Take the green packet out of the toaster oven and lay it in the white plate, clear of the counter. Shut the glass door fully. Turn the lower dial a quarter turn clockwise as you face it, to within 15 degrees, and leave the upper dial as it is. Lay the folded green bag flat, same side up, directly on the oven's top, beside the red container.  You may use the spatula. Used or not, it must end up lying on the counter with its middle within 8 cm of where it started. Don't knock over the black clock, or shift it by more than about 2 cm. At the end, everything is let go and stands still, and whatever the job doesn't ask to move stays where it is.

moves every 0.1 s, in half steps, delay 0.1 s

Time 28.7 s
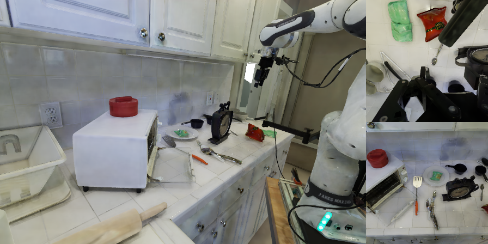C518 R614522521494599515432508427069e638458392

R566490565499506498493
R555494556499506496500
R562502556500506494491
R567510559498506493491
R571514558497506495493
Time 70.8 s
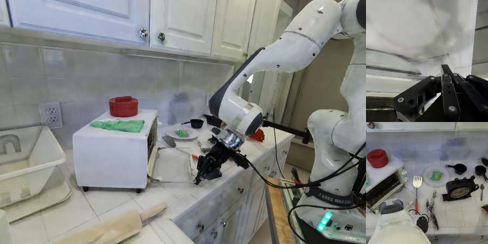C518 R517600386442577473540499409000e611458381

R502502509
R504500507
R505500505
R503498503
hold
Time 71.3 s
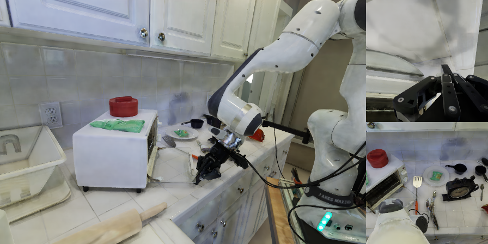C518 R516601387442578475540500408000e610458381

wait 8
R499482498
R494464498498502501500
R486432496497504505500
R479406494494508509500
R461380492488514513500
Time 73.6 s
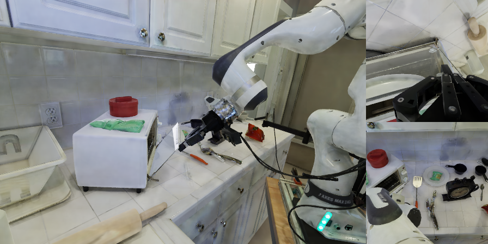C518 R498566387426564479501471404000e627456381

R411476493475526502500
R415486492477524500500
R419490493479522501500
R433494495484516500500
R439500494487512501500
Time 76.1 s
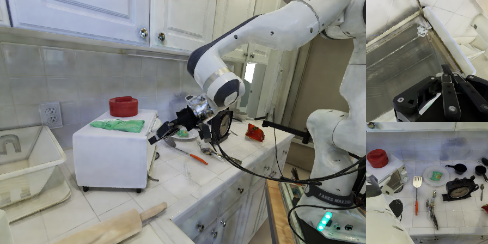C518 R475562386420558484484453413000e610458379

R501498504
R501498502
R501498502
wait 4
R515502500491506502500
R531506502482512504500
R551514503474518505500
R569518504467522508500
R577518512461526508500
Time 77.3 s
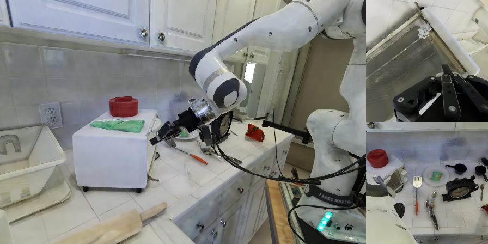C518 R477563387418556486477446419000e611458379

R580514519458528510500
R566510532458530512514
R555508542458532512500
R542508551456532511505
R533510556454532510500
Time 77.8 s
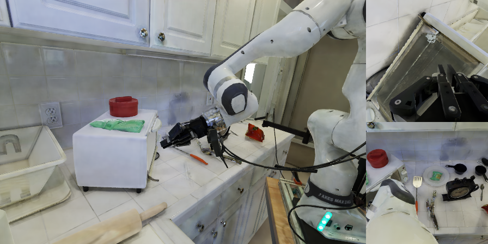C518 R485567394413548490467427440013e615457382

R528512559452532510500
R524514558450532509500
R522518558450532509508
R518524558448532507508
R516528558448532507509
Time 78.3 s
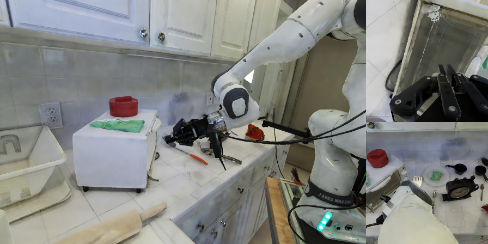C518 R487568407408539498463413469013e616457384

R516530558448532507500
R514530557448532507507
R514530557448532507500
R514530557450532508507
R511528559450532508500
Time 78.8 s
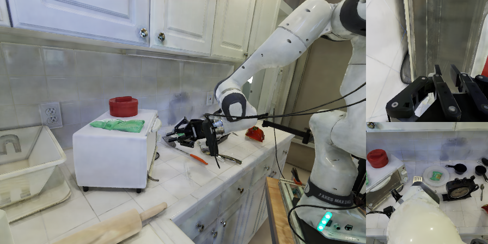C518 R488571421407535508465406501023e611458386

R506530564448534509508
R501532566448534509500
R493540573448532509513
R488546576450532508510
R488542555461522506508
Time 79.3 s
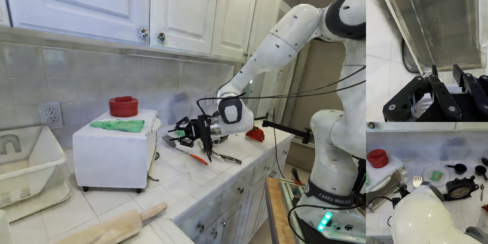C518 R488574435407533519474409533038e605460387

R484546554461522506511
R481548557459522506511
R485544550464520505508
R478546552465520505508
R475546549467518506507
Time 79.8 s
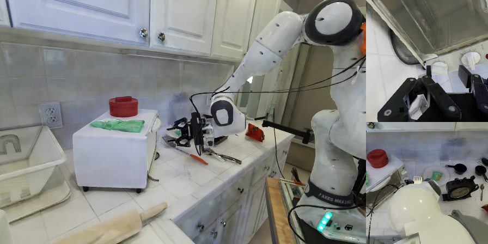C518 R485580448409534526484416552052e596464389

R478540536472514505508
R474538526476510504500
R471534517481506503500
R470532511482504504500
R472530505485504502500
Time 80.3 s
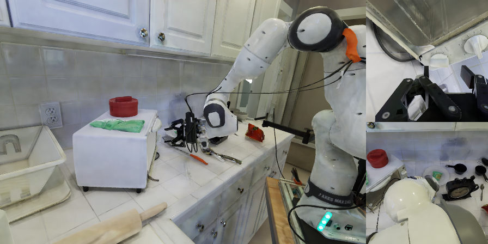C518 R481584456411534529490421561060e588468391

R475528500487502501500
R480526497487502501500
R483524495487502501500
R489522493487502501500
R489520493487502501500
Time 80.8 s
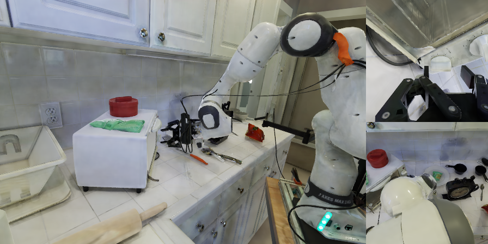C518 R476586458411534530491421561060e583472391

R489520493487502501500
R491520494487502501500
R496518491487502501500
R501518490488500499500
R503516488488500499500
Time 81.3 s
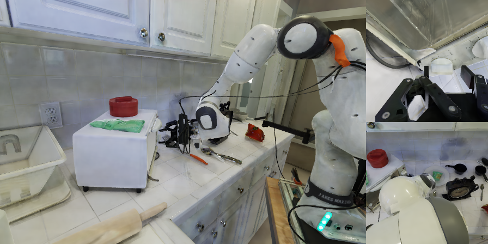C518 R474587459411534530491421561060e581473392

R503514488485500500500
R503514488485500500500
R505514489490500499500
R504510491494498498500
R504506493
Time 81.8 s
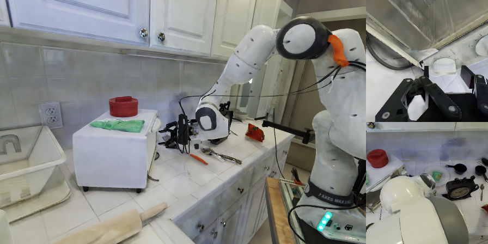C518 R474588458411534530492424565060e581473392

R503502495
R503500497
hold
hold
hold
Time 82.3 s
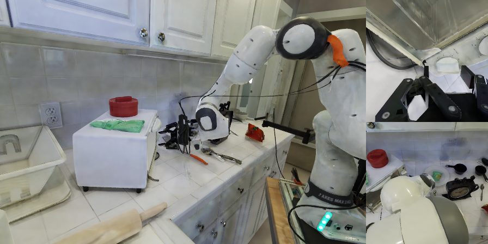C518 R474589457411535528491425566060e581473392

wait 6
R500494500500500500495
R498490501500500500495
R498490501500500500460
R498490501500500500460
R498492501500500500460
R498494499500500500460
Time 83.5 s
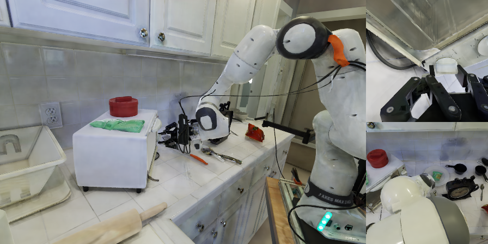C518 R474589458411535528491425565040e581473392

R499498498500500500462
R499498498500500500462
R499498498500500500462
R499498498
R499498498
R499498498
R499498498
R499498498485502496490
R499498498469504494490
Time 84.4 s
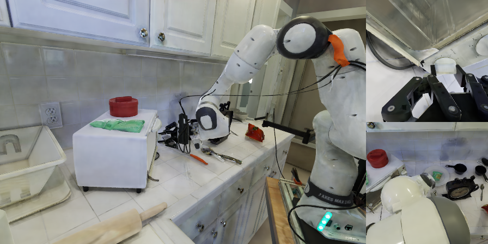C518 R474588458411535528491425566038e582473393

R499498496455506490490
R499498496451506489490
R499498496449506489490
R499498496449506489490
R501498496449504489490
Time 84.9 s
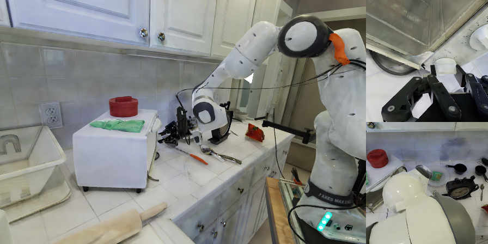C518 R474589458415548520490448585038e583472394

R501496496449504489490
R501496496447504488490
R501496496447504488490
R501496496447504488490
R501496496447504488490
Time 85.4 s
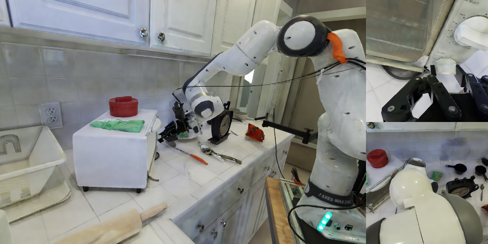C518 R474589457420560504488479597039e584472398

R501496496445502489490
R501494496442500491490
R501494496440500490490
R501494496439500490490
R501494498439498490490
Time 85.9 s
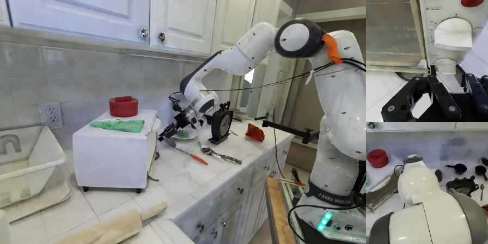C518 R475589457427566485489510599038e585474402

R501494498439496490490
R501494498439494490490
R501494498439494490490
R502494499439492488490
R502492499437490487490
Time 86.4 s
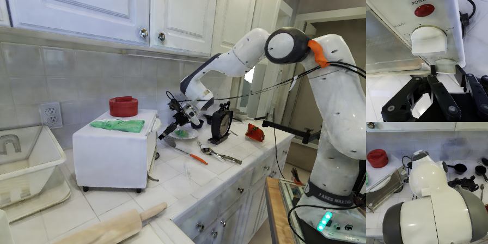C518 R475589456432563463491543590038e583478408

R502494501453492492490
R502494501468494496490
R502494501482496499490
R502494501487496501490
R502494501489496501490
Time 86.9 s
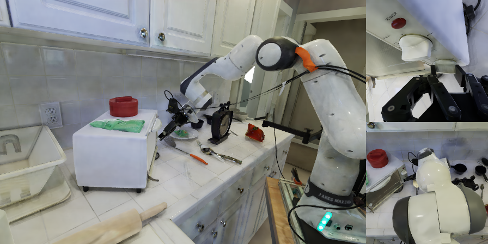C518 R475589456435558450491560580038e581483413

R502494501489496501490
R502494501489496501490
R502494501493496502490
R501494502
R501494502
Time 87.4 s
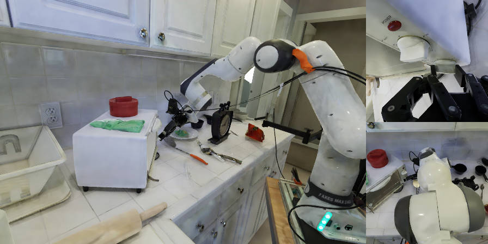C518 R475589456436555447491564576038e580484415

R499494502
R499494502
R499494502
R499494502
R499494502501500502514
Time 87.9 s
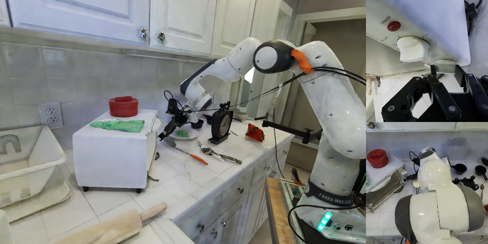C518 R475589456436555446491564576038e580485415

R499494502501500502513
R499494502501500502513
R503502497500502500507
R504520485
R502528478
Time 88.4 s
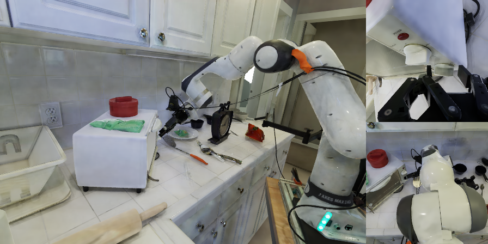C518 R475585459435554446488563577051e581484416

R501526480
R499520487
R497514497
R495508503
R495502505
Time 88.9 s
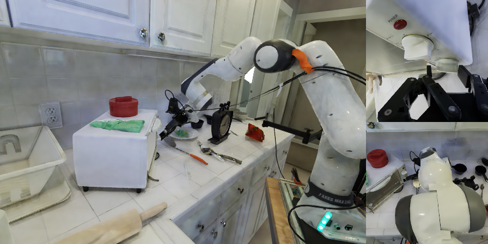C518 R476588456436554445489564576051e581484415

R503492511
R512482516
R526464517
R539446517
R553422504498500499518
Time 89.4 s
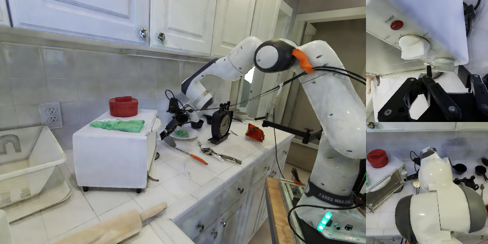C518 R476587458436555447490563577051e581483414

R568406487498498499518
R574400472496496499531
R578400463495496497522
R570416463495496497517
R561432465493498494508
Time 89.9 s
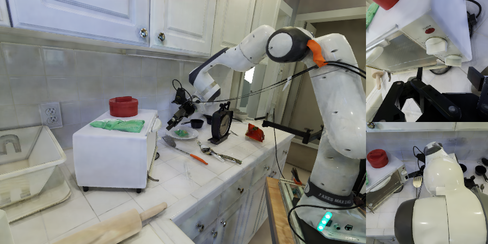C518 R484573458434555448489561578083e589475411

R545456473493498494500
R533474478493498494500
R525486484493498494500
R522492487494498492500
R519492491496498493500
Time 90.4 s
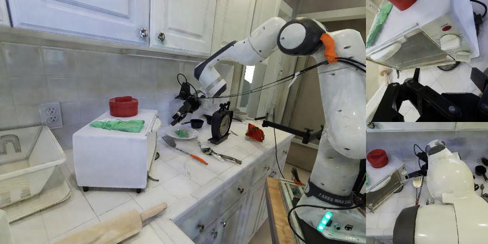C518 R488567455434554448489562578088e595470407

R517490492495498495500
R514488493497498495500
R510490494
R505494495
hold
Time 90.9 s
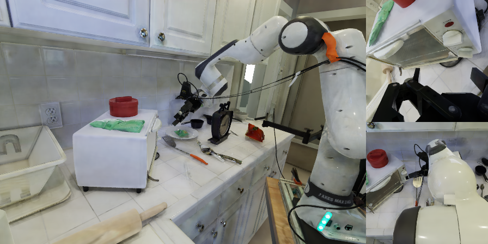C518 R490566454436555447490563577088e596469407

hold
hold
hold
R499502504
R499502504
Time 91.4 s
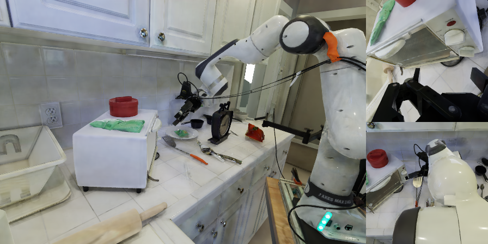C518 R491566454436555446490563577088e596469406

R499502504
hold
hold
hold
hold
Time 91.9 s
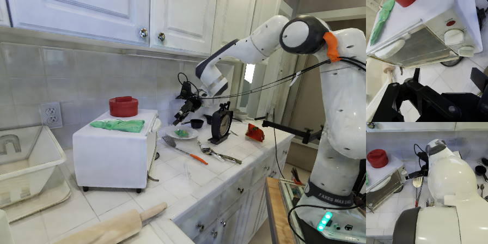C518 R491566454436555446490563577088e596469406

hold
hold
hold
hold
hold
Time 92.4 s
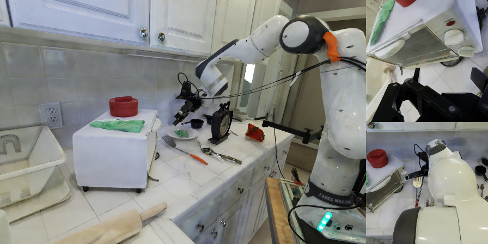C518 R491566454436555446490563577088e596469406

done
